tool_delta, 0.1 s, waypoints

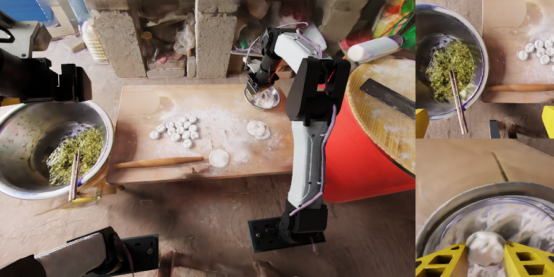R 238 555 555, -2 99 11, 88 -4 47, 26. L -268 287 249, -5 90 44, 99 -1 14, 94. Camera 601, 6 86 50, 100 -7 0

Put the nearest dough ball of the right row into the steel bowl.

R501505506499501499498 L500500500500500500501
